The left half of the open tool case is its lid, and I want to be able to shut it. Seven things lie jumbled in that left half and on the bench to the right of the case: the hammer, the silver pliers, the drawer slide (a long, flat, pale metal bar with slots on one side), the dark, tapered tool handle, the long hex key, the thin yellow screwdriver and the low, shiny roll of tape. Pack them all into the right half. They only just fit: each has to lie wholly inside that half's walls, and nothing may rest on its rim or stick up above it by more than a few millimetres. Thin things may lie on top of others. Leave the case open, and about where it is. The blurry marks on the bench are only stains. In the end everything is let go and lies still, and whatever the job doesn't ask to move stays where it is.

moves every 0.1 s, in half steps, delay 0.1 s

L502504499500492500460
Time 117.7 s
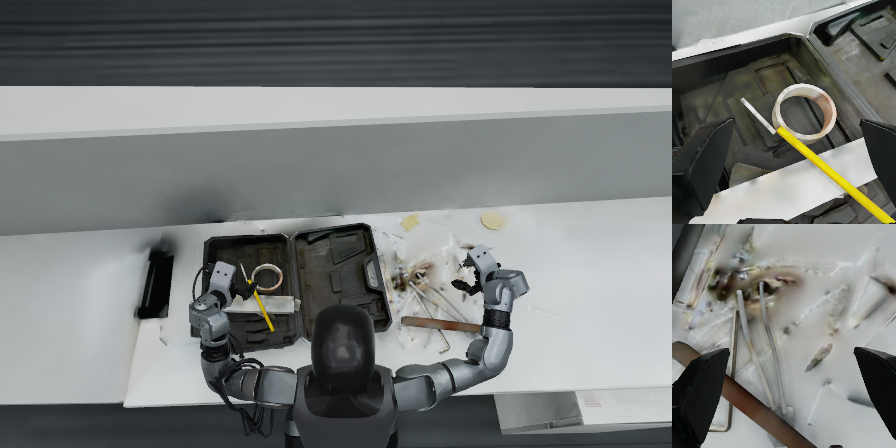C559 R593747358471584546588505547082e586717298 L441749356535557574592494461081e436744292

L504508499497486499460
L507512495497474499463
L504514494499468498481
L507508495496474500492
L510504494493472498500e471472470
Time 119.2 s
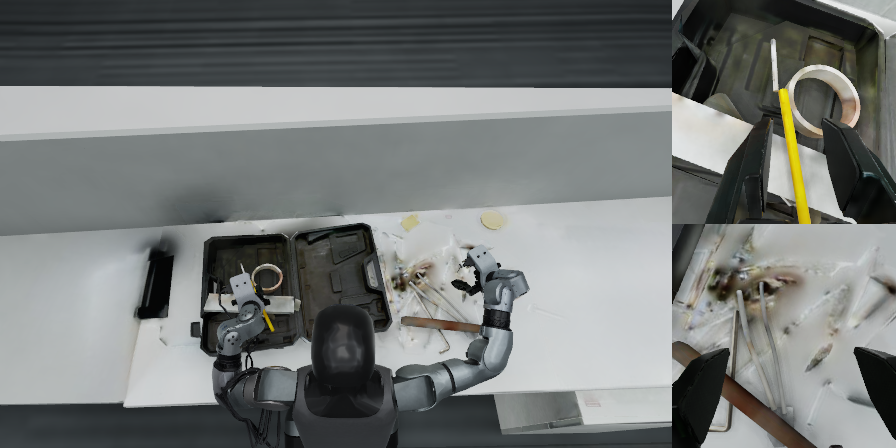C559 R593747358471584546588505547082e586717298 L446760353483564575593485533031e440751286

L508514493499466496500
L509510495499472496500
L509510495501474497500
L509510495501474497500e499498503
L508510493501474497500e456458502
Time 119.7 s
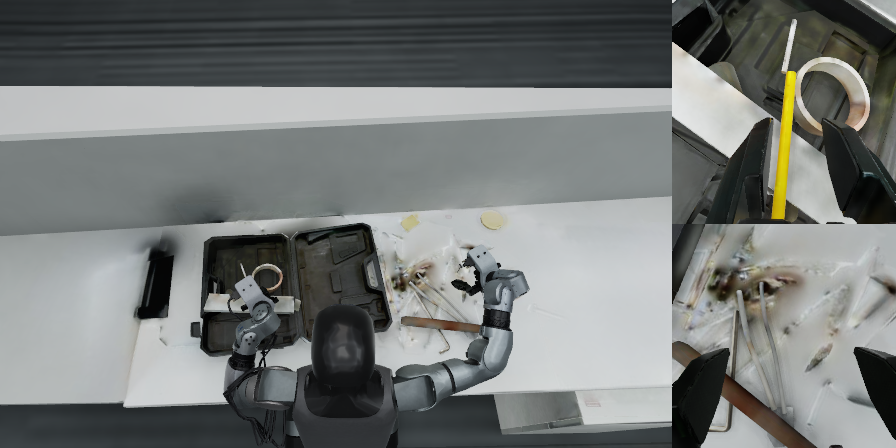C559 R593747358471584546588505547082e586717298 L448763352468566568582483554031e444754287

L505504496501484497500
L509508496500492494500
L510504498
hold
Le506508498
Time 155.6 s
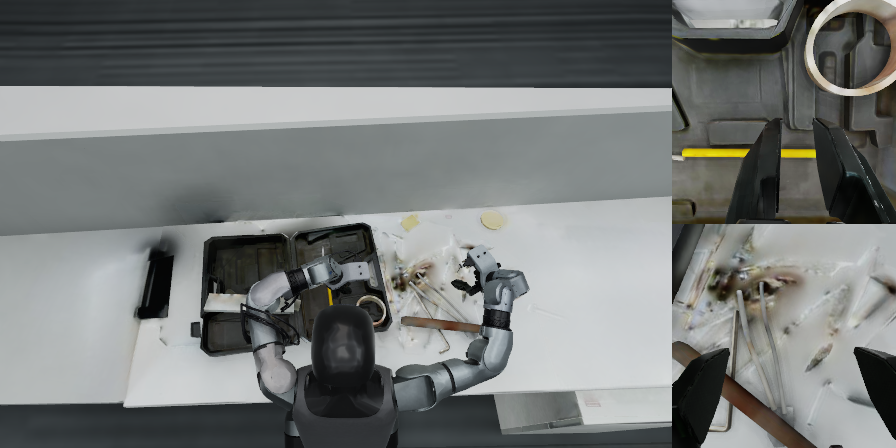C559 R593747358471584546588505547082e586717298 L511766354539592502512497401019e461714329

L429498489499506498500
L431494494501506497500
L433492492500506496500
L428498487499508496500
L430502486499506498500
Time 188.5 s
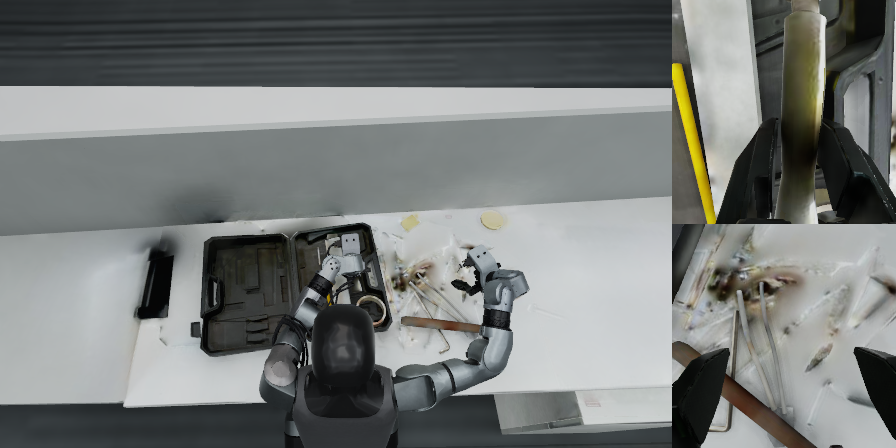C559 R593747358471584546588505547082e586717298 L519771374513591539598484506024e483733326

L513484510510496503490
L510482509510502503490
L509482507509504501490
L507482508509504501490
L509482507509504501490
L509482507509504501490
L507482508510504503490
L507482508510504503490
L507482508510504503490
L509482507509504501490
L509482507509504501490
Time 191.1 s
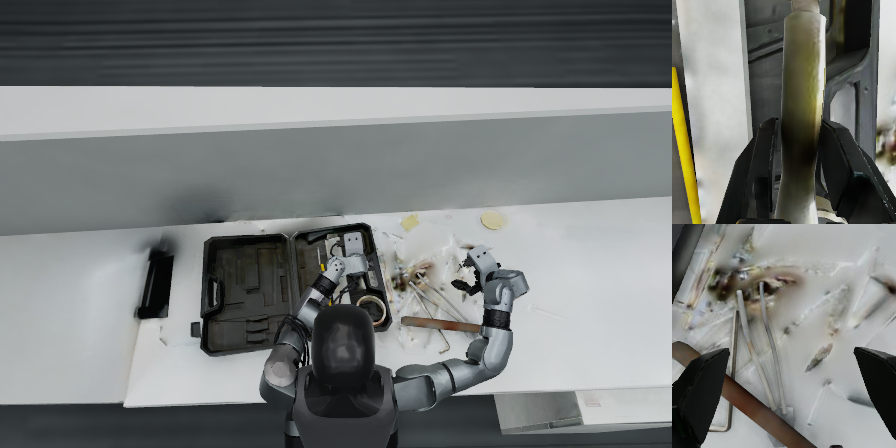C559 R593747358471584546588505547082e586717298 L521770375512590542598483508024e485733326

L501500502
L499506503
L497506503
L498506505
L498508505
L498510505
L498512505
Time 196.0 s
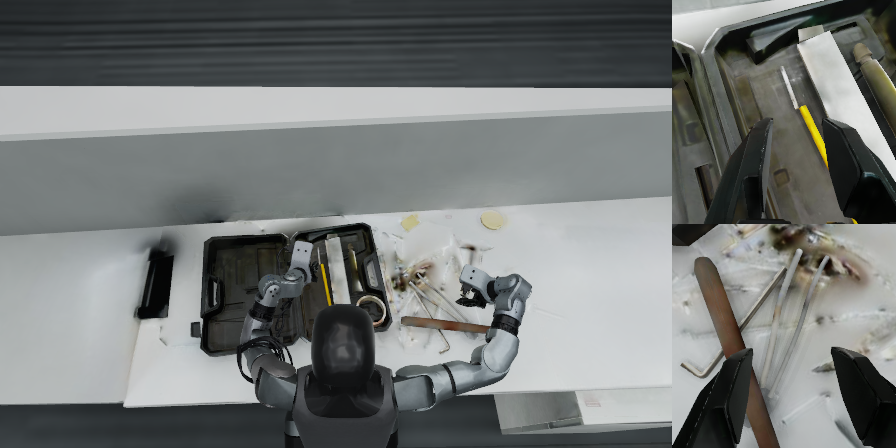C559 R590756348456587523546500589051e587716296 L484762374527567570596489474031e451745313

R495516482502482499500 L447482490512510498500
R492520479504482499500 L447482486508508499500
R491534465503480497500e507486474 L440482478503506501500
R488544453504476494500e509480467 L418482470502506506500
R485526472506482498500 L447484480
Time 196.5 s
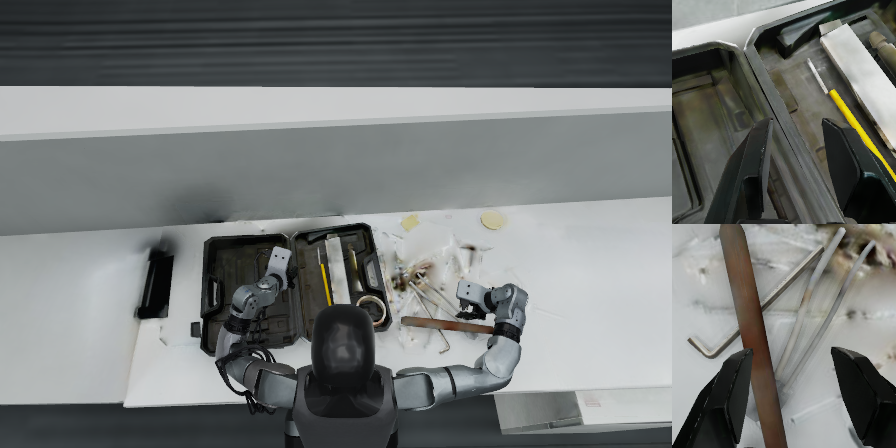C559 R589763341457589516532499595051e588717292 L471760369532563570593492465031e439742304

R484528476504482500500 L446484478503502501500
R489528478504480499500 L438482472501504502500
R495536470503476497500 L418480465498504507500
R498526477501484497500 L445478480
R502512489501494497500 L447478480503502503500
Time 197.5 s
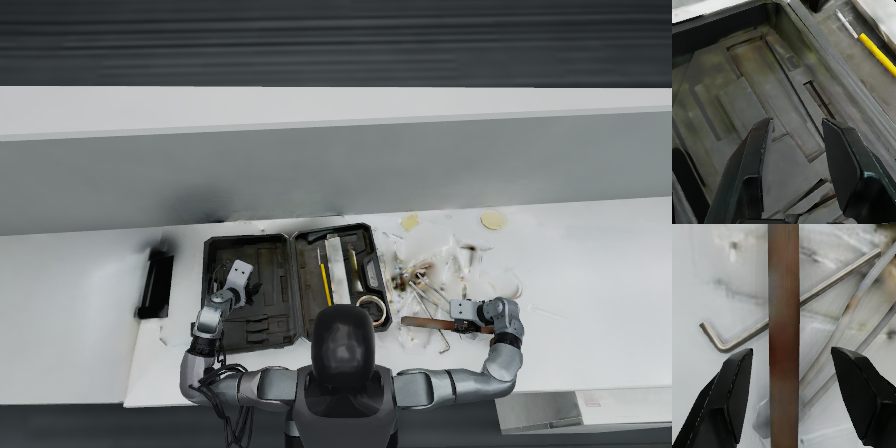C559 R586771334456589511514494599051e589716289 L448756356536568564590494456031e427729286

R505502496 L451482485502500506500
R503502497 L458480491502500506500
R505502496e498490507 L463482493502500506500
R505502496e498490507 L467486493502500506500
R503502497 L472488494502498506500
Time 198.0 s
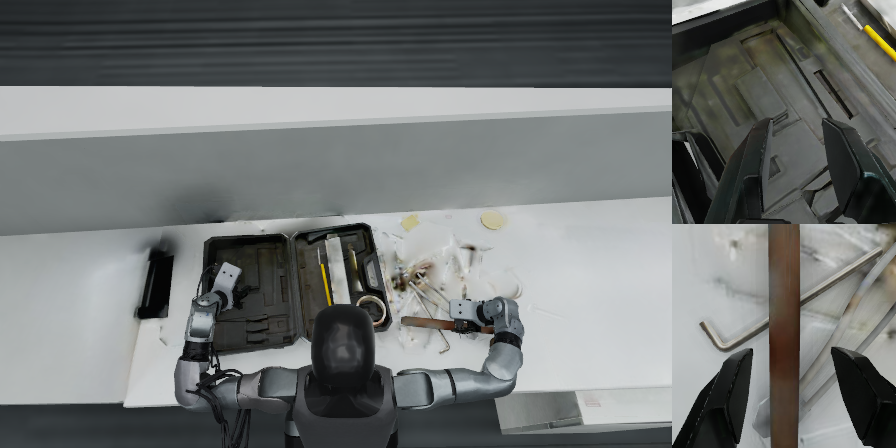C559 R586771334457590511513495599051e589716289 L441755353537568563589494454031e427726282

R504504494 L472488494502498506500
R504500499 L472490494
L472490494500500506500
L478490498
L482490498
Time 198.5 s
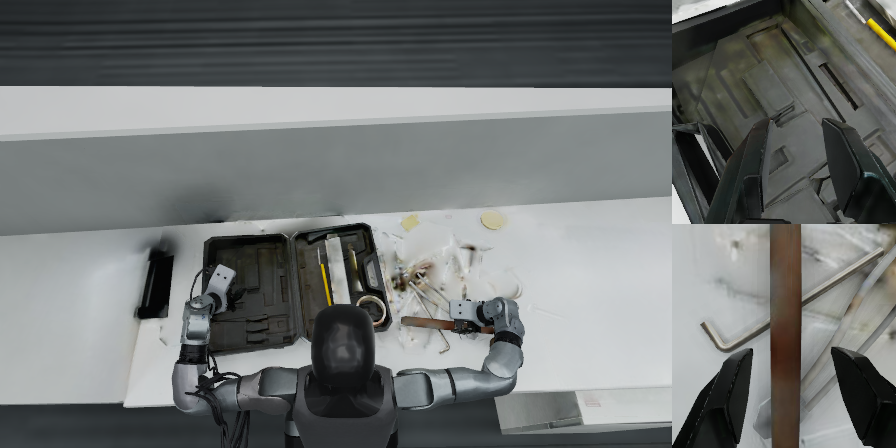C559 R586771334457590511514495599051e589715289 L438754351537568563588495453031e426726280

R504500499 L487492501
L487494501
L489494500
L489494500
L489494500
L487494501
L487494501
L487494501
L489496500
L489496500
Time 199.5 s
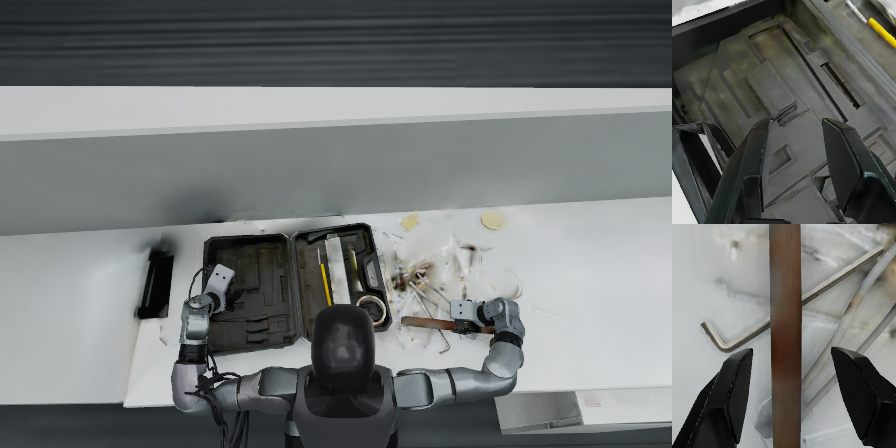C559 R586771334457589511515495599051e589715289 L437753351537569563588496453031e426725280

L491496499
L491496499
L491496499
L491496499
L493496498
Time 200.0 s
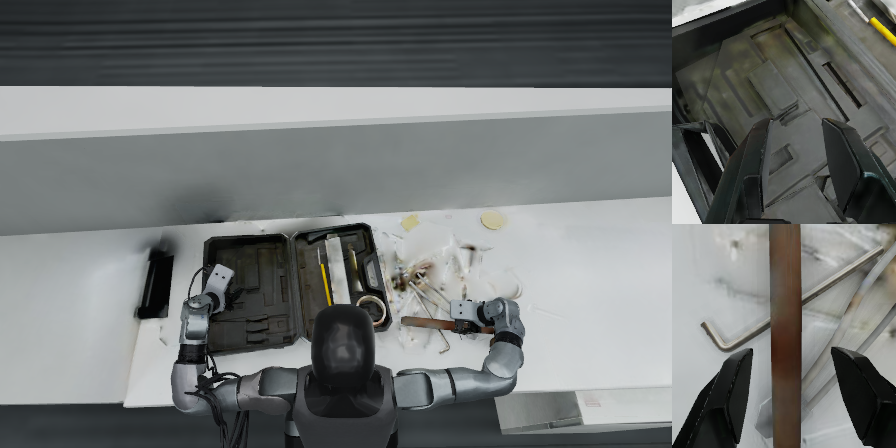C559 R586771334457589511515495599051e589715289 L437753351536569563588497453031e426725280

L493498498
L491498499
L491498499
L493498498
L493498498
L493498498
L491498499
L493498498
R500506500501498504500 L493498498
R502512499502498506500 L493498498
R500512500502498506500 L493498498
R501510502502498506500 L493498498
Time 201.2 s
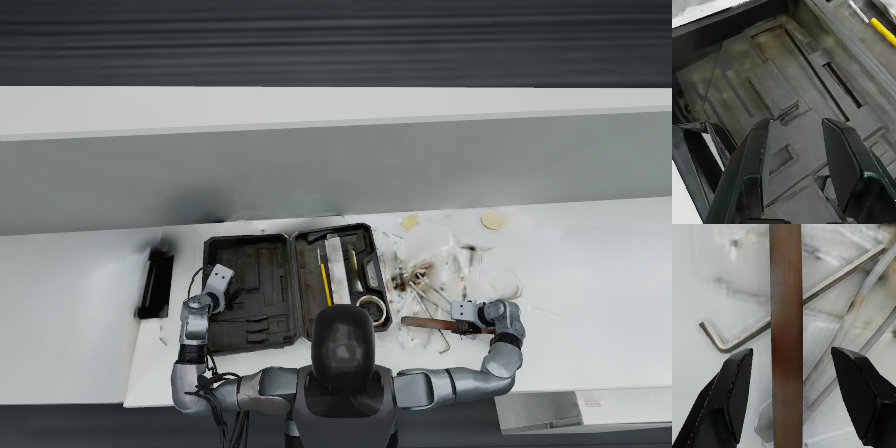C559 R587772333455588511515495599051e589717290 L437753351536569563588497453031e426725280

R499514503502498506500 L494498500
R498512501 L496498501
R500512500
R500514500503496501500
R500514500
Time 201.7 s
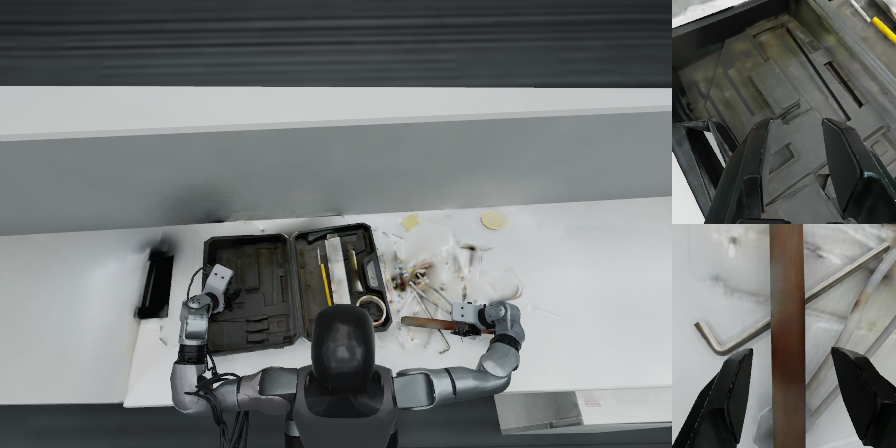C559 R587775334452587512515494599051e588721291 L436753351535569563589497454031e426725280

R500514500
R498514501
R496514501
R497516499
R497516499
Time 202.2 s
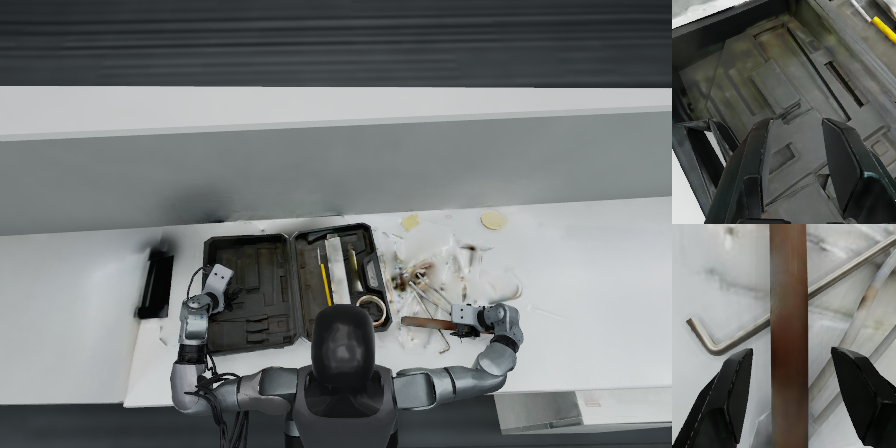C559 R587778333451586513514494599051e587723292 L436753351535569563589497454031e426724280

R497514499
R498516501
R496518501e492508518
R496516500
R497510497
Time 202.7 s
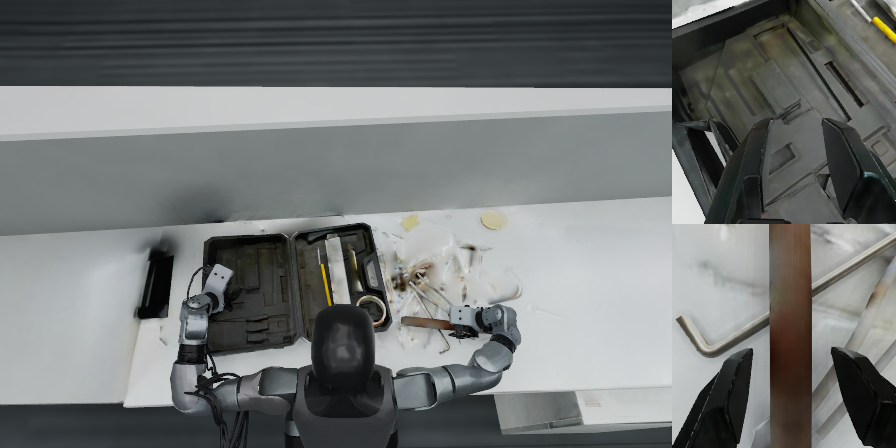C559 R587781334452587512514494599051e586726294 L436753351535569563589497454031e426724280

R497504499
hold
R496500501
R496500501
R496500501
hold
R496502501
R496502501
hold
R496500501
R496500501
R496502501
R496502501
R496500501
R496500501
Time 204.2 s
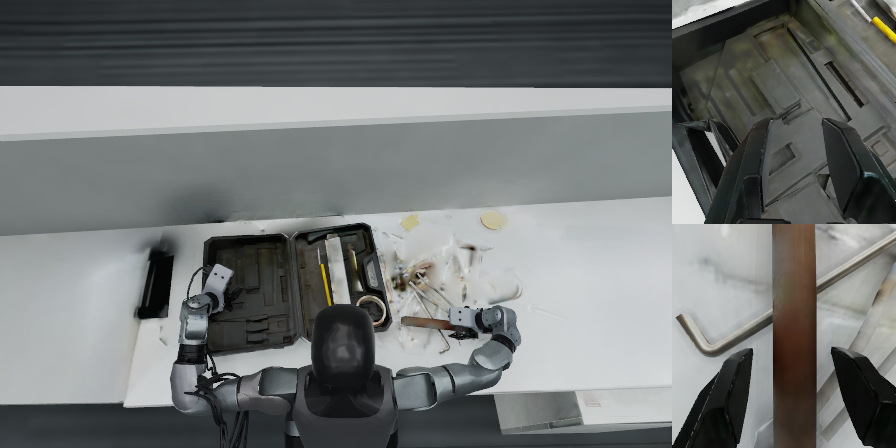C559 R587782333452587512514494599051e586726295 L436753351535569563589497454031e426724280

R496500501
hold
R496500501
R496500501
R496502501
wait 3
R498500501501500502460
R498500501501500502460
R500500500500500500465
R501500502500500500474
R500500500500500500474
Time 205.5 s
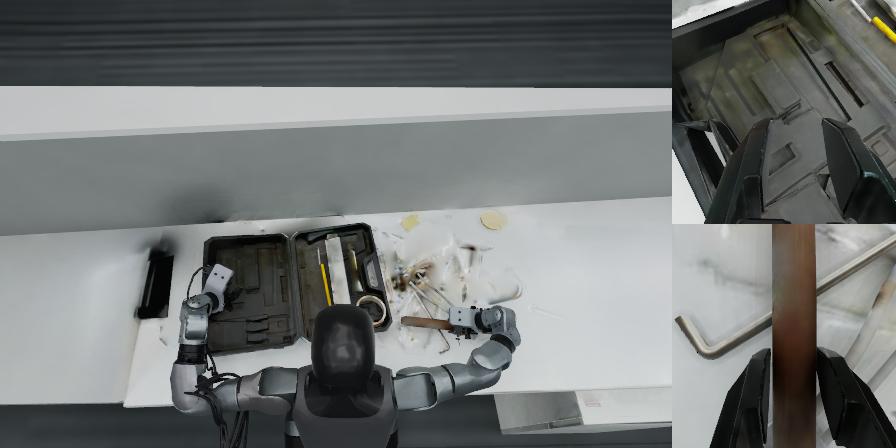C559 R587782333451586512513494599027e586726295 L436753351535569563589497454031e426724280

R500498500500500500474
hold
hold
hold
hold
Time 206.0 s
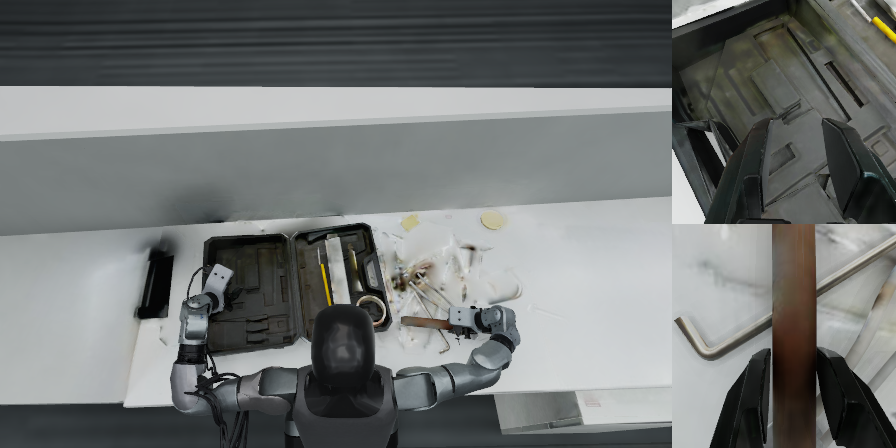C559 R587782333451586512513494599027e586725295 L436753351535569563589497454031e426724280

R503484501
R503468501
R490430508501508504490
R475398518502512506490
R445420534505520507490
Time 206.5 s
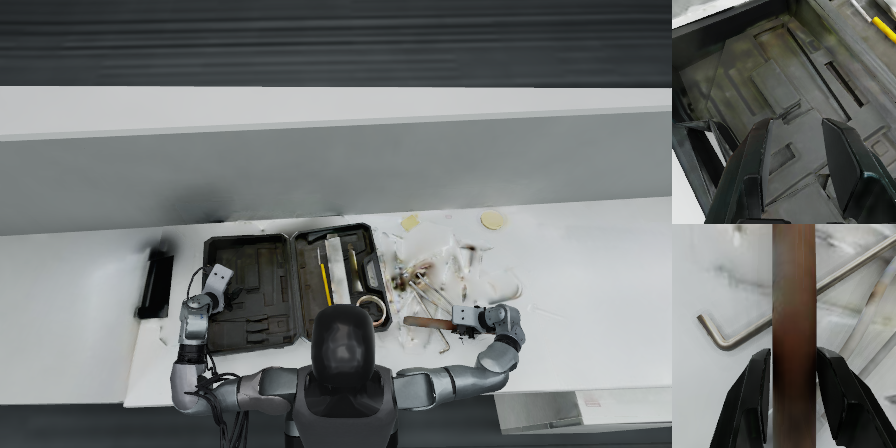C559 R588775332453587511516496599027e588720292 L436753351535569563589497454031e426724280

R417460547506524510490
R410486545504528509490
R419492546502530506490
R421494545501530504490
R421494545501530504490
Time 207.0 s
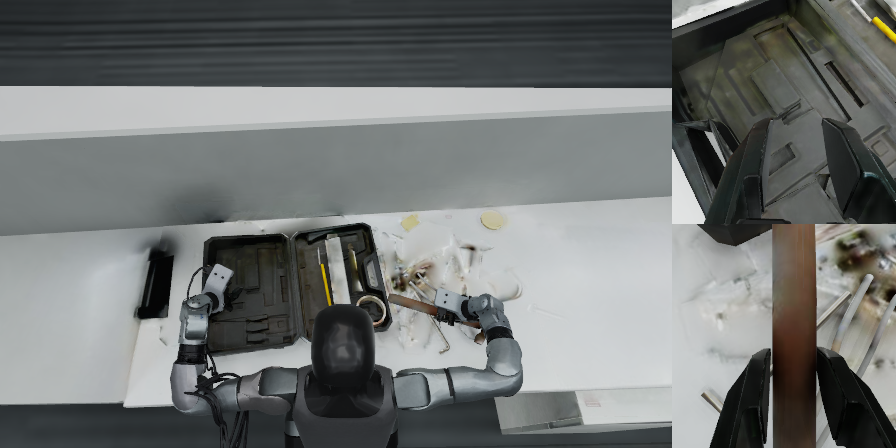C559 R573767340453586521535497593027e588707288 L436753351535569563589497454031e426724280

R448492533503520501490
R448492533503518501490
R442492539504522500490
R421490545505526502490
R448490531504518500490
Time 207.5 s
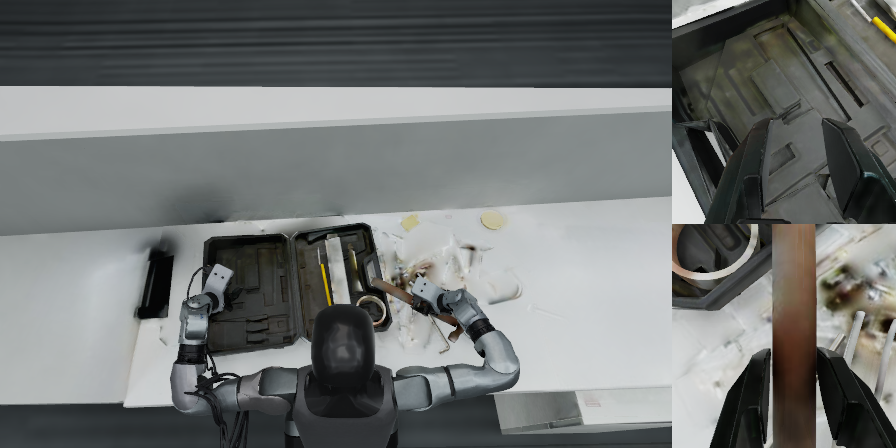C559 R559768347456585529552498585027e588709292 L436753351535569563589497454031e426724280

R451492528502520499490
R443490537504524500490
R420484542508526503490
R423486538506528500490
R426488535504530499490
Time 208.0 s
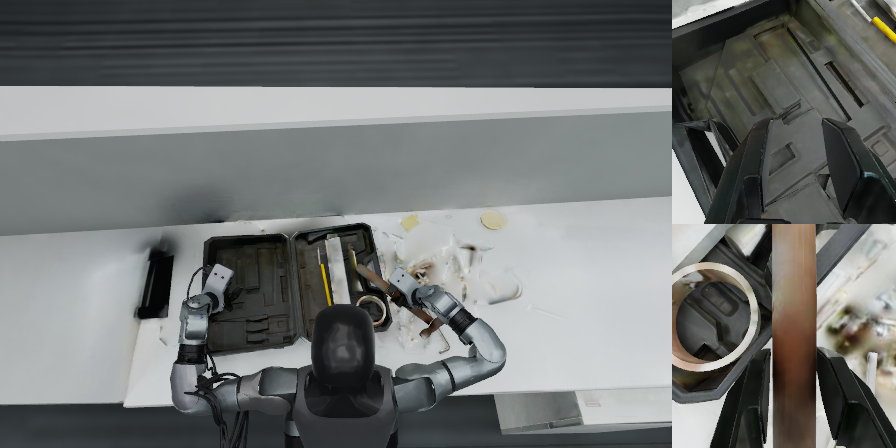C559 R545769353462585535568500574027e585717301 L436753351535569563589497454031e426724280

R426484535504528500490
R429484534505532502490
R426482535505532502490
R424480531506530504490
R424480531506532504490
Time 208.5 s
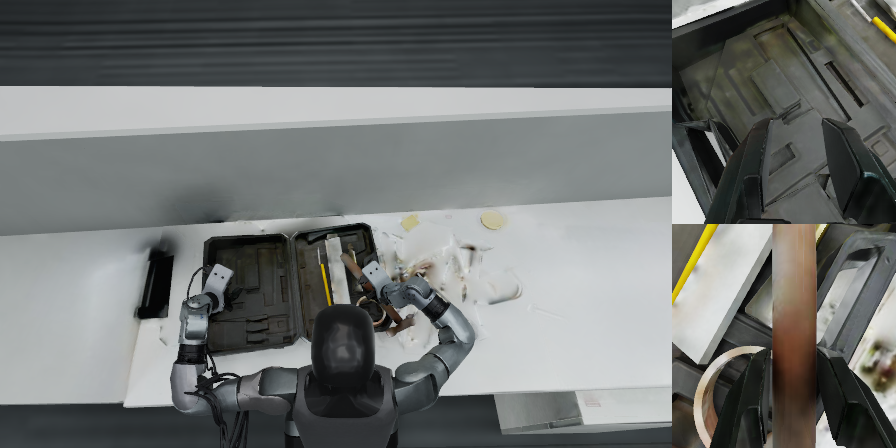C559 R528769358471586542582499557027e573728313 L436753351535569563589497454031e426724280

R422486526503534503490
R421484524504532505490e407554525
R425480527504532505490
R435480532507534502490
R434482528506532504490
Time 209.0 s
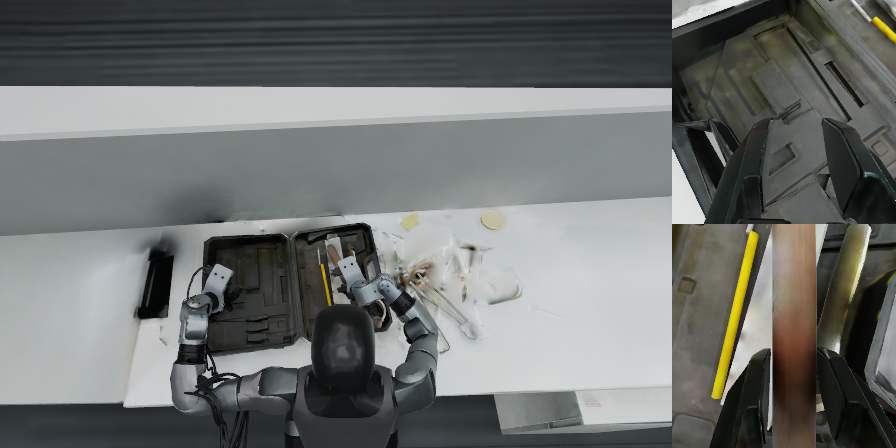C559 R512769361482586547593500536027e556737319 L436753351535569563589497454031e426724280

R451484519507520502490
R462488519506516500490
R460488518509514501490e448506499
R453488516508512503490e443508496
R458486514508510503490
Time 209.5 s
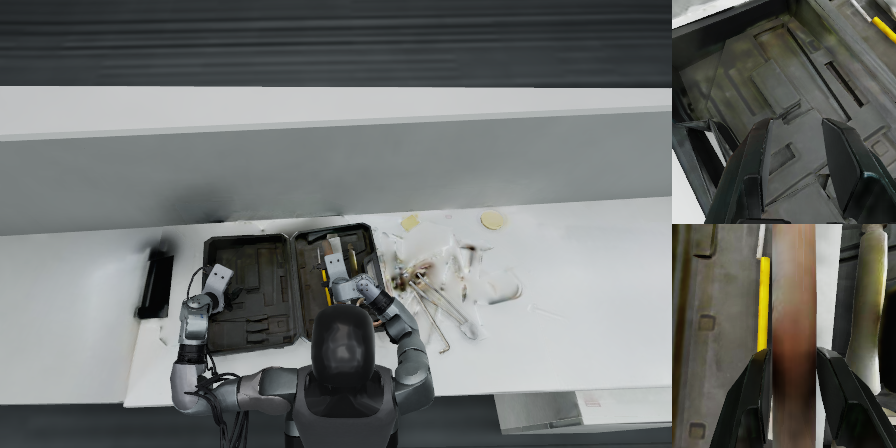C559 R502770363489587548598501521027e545738321 L436753351535569563589497454031e426724280

R477486518509512501490
R473484515510508503490
R468480512508506503490
R466480511508504503490
R467482509508502503490
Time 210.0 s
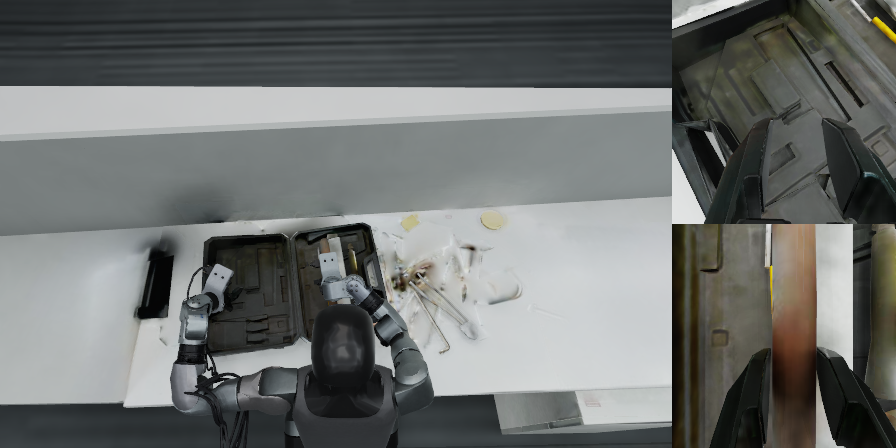C559 R499771365494587549599500512027e538739320 L436753351535569563589497454031e426724280

R469484508508502503490
R475482507509500501490e475498497
R477480507510496503490e480498497
R481478507508496503490
R485478506507496502490
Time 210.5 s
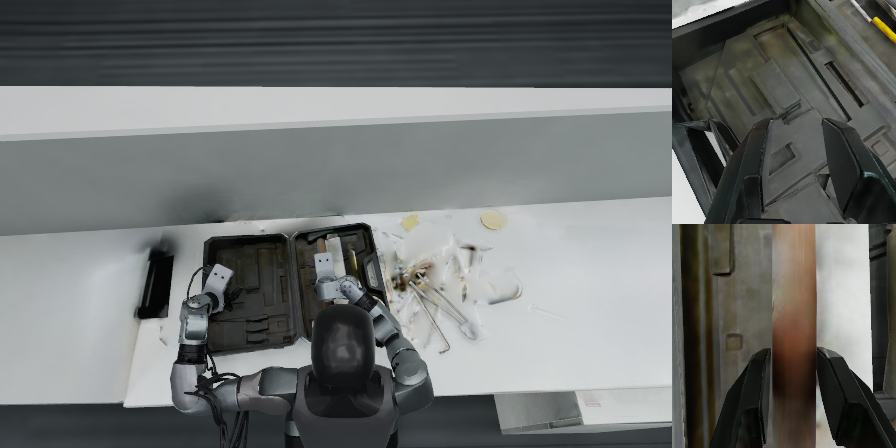C559 R496772365494587549599501510027e535739320 L436753351535569563589497454031e426724280

R484480504507496502490
R482478505508496503490
R481478505508496503490
R480478503508496503490
R480478503508496503490
R481478505508496503490
R482478505508496503490
R481478505508496503490
R480478503508496503490
R480478503508496503490
R481478505508496503490
R482478505508496503490
R482478505508496503490
R481478505508496503490
R480478503508496503490
R480478503508496503490
R481478505508496503490
R481478505508496503490
R481478505508496503490
R481478505508496503490
R481478505508496503490
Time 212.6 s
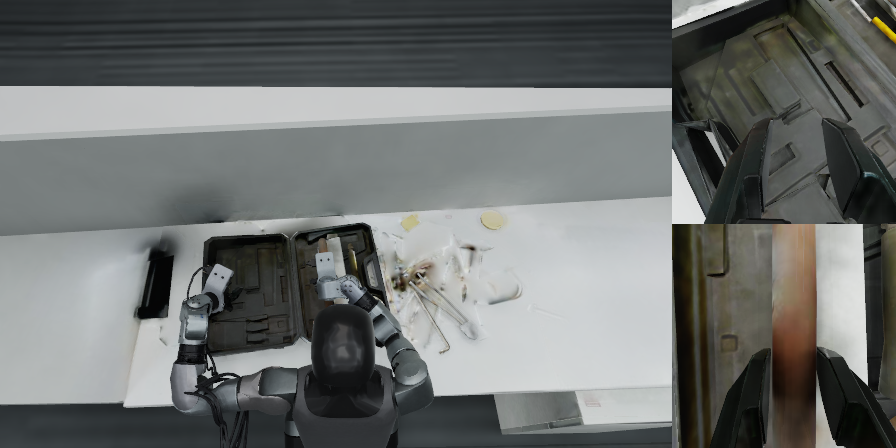C559 R497772365495587549600500509027e535739320 L436753351535569563589497454031e426724280

R484482504508496503490
R490488502505498502490
R494492500
R496496501
R496496500
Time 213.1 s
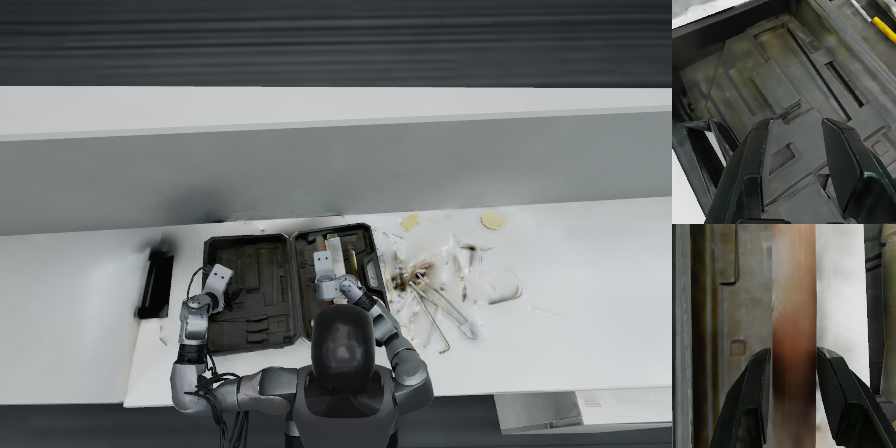C559 R496770366494585552599501510027e534739320 L436753351535569563589497454031e426724280

R492500501
R487504501501496502490
R487506501
R491510499
R492512501
R492510501
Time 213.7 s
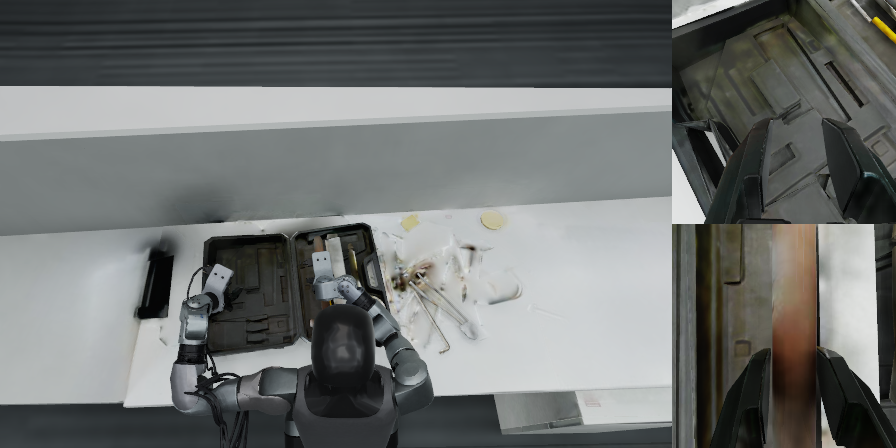C559 R494771366492585552599502511027e534739320 L436753351535569563589497454031e426724280

R496514500
R497514499
R497514499
R497516499
R497518499
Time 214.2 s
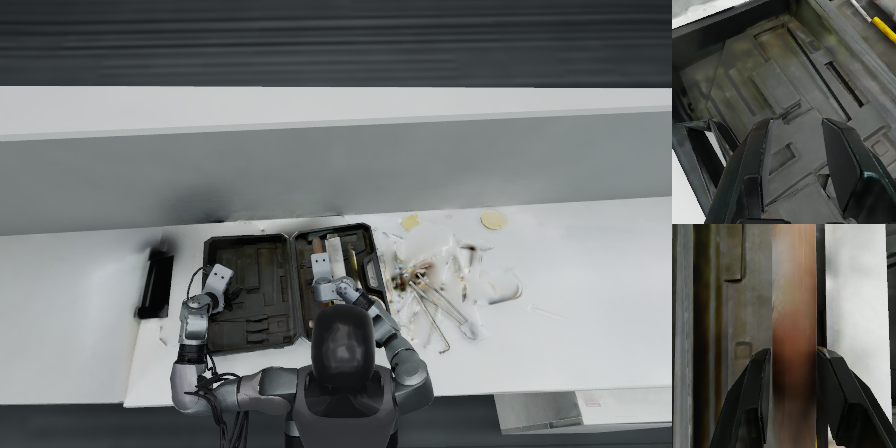C559 R494774366492585552599502512027e534739319 L436753351535569563589497454031e426724280

R499516498
R499516498
R497516499
R499516498
R499516498
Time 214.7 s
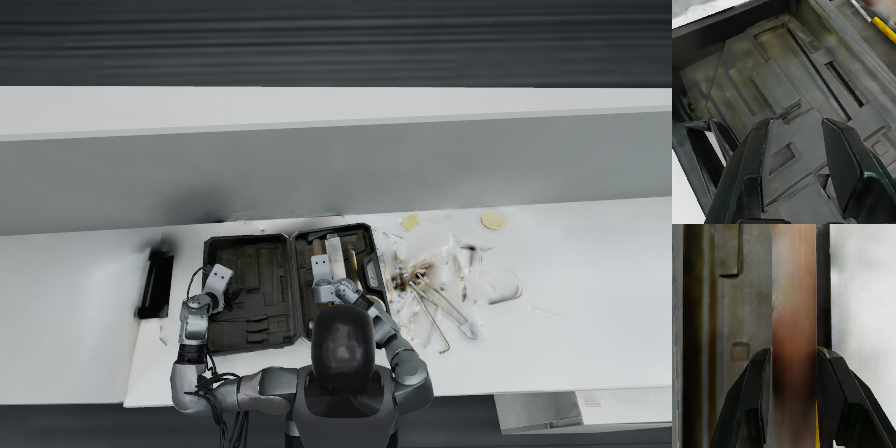C559 R494777367492585552599502512027e534740319 L436753351535569563589497454031e426724280

R497516497
R497514499
R497516499
R499518498
R499516496
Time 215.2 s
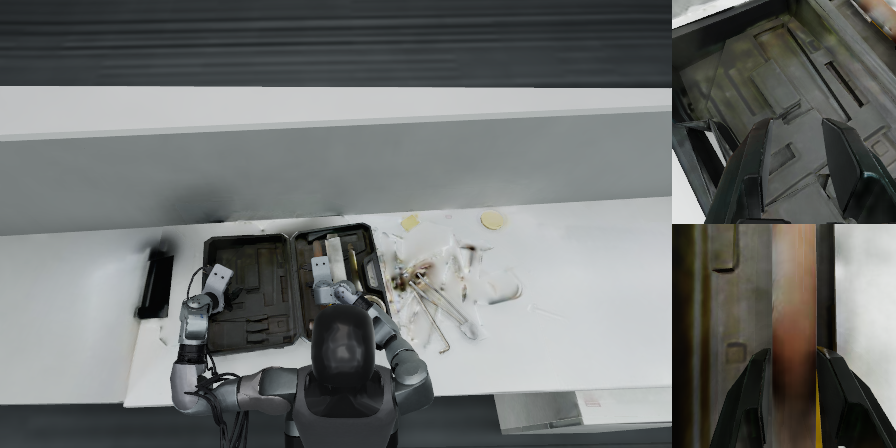C559 R494780367492585552599502512027e534740318 L436753351535569563589497454031e426724280

R499516496
R499518498
R501520497
R502522495
R507526495
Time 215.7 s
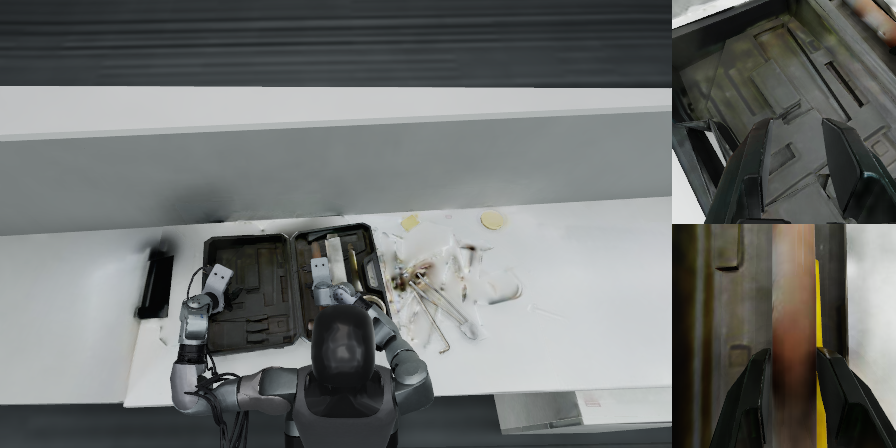C559 R492782367490584553599504512027e533741318 L436753351535569563589497454031e426724280

R507526495498500494490
R500500500500500500490
R500500500
R499502496
hold
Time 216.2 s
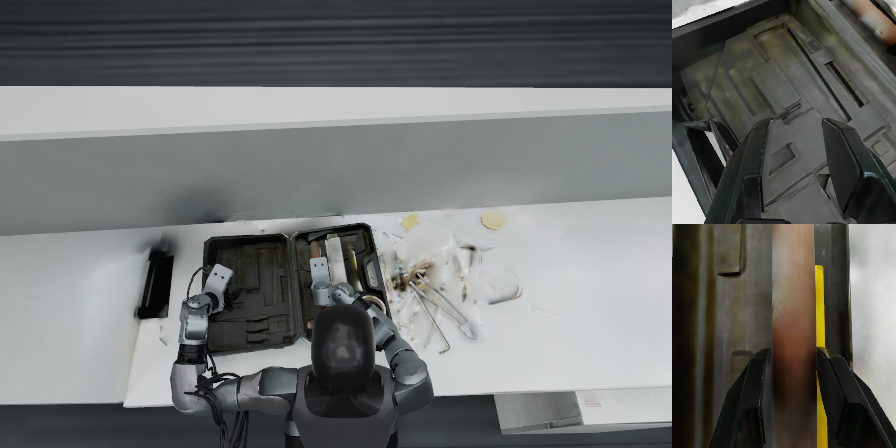C559 R492782368490583554599504512027e533740318 L436753351535569563589497454031e426724280

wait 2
R506500498
R510496498
R507494497
R509498496
R509504496499500498490
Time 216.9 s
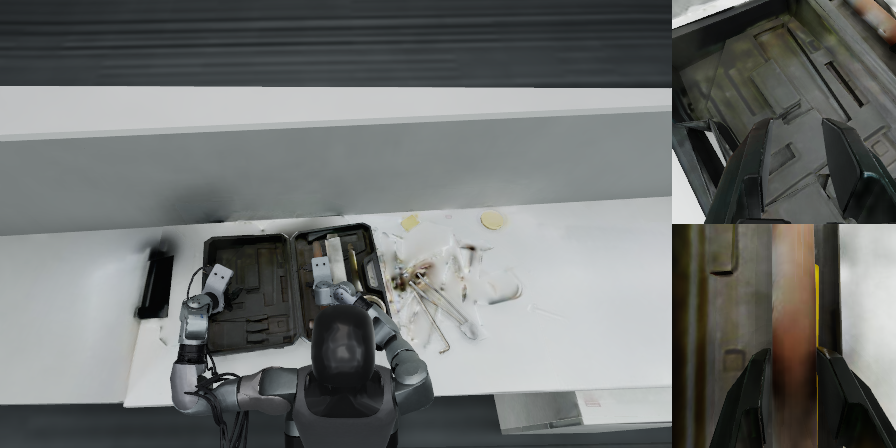C559 R493782368491584554599503512027e534740318 L436753351535569563589497454031e426724280

R505504496
R505510496
R503514497
R503516497
R505522496
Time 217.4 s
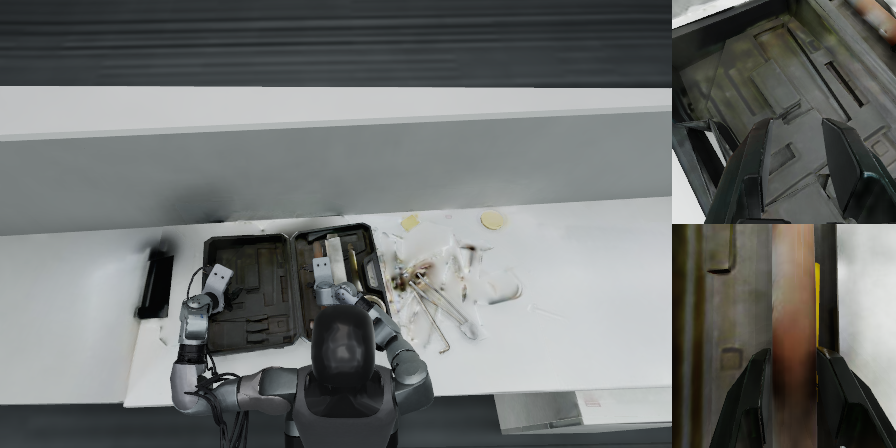C559 R494782368490584554599504512027e534741318 L436753351535569563589497454031e426724280

R500500500500500500490
R500500500
hold
hold
hold
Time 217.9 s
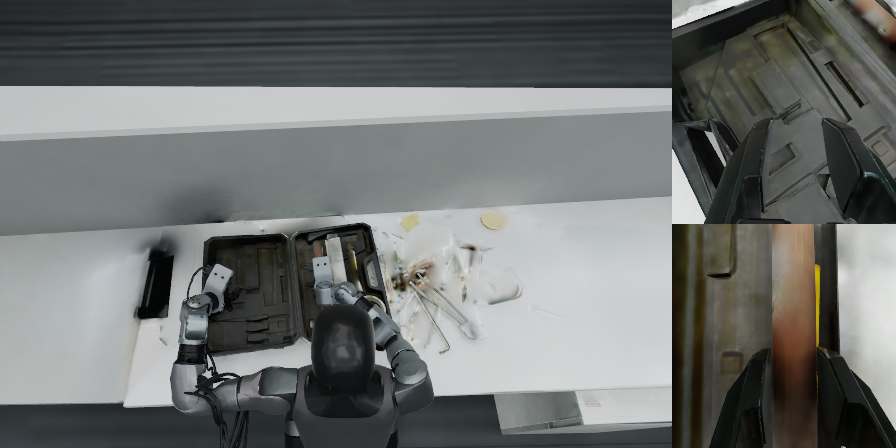C559 R494782368490583554599504512027e534741318 L436753351535569563589497454031e426724280

hold
R501502497500500500514
R499502498500500500507
hold
hold
hold
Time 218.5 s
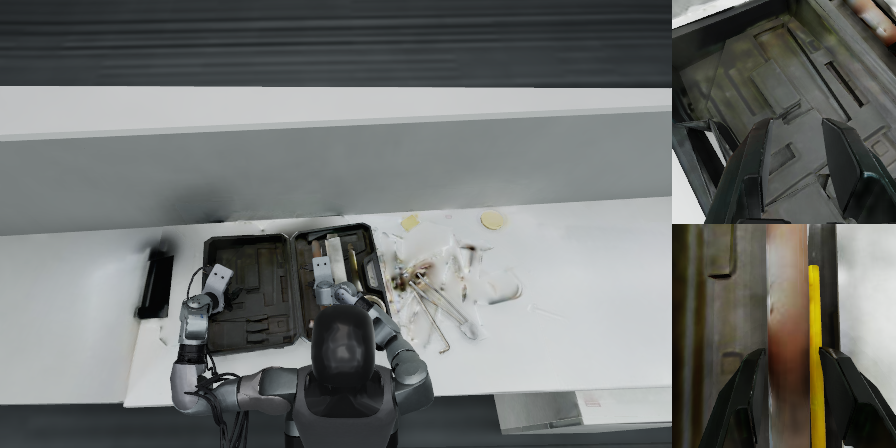C559 R494782368490583554599504512034e534741318 L436753351535569563589497454031e426724280

R502504499
hold
R502486499
R501470497
R503430497
R506402498
R533424498501490502500
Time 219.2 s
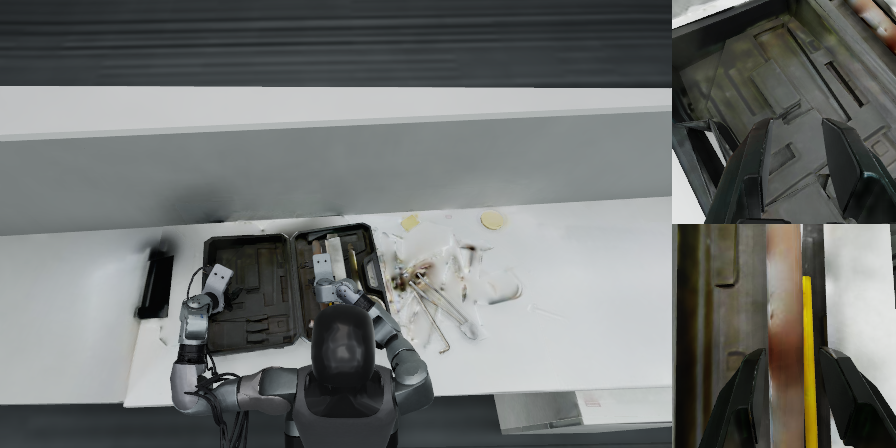C559 R494774368492583555599503511034e536740319 L436753351535569563589497454031e426724280

R559462499503484503500
R568484499503482503500
R562488495503480503500
R562492495503478503500
R565494496503480503500e556508485
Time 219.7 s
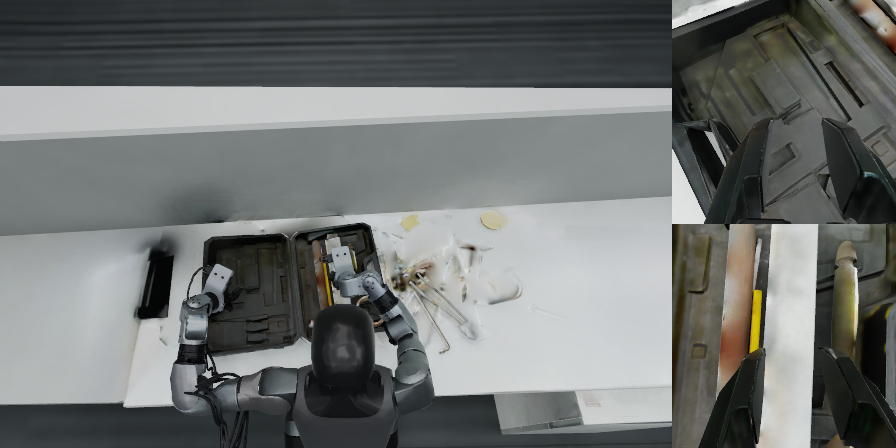C559 R509767369487582556598502520034e547739320 L436753351535569563589497454031e426724280

R565494496503480503500e556502485
R570494499505480502500
R576494503506482500500
R571494496503482501500
R575496495503484501500
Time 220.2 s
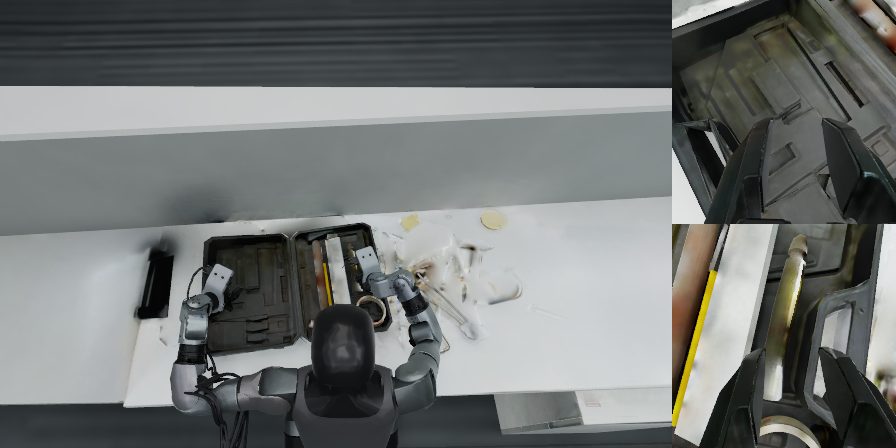C559 R525766369478580555594503534034e562738316 L436753351535569563589497454031e426724280

R574498493503484501500e576462469
R571498485501484502500e573456461
R569500480498484501500
R561502474498486501500
R567500474500488500500
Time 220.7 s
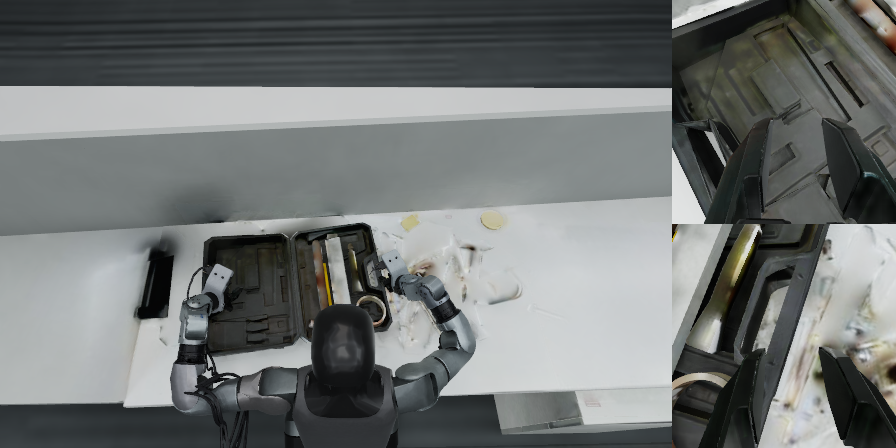C559 R542766366472581552589503545034e577730308 L436753351535569563589497454031e426724280

R568498470497488499500
R568496471499490498500
R568496471499490498500
R572496470499490498500
R570490475501490497500
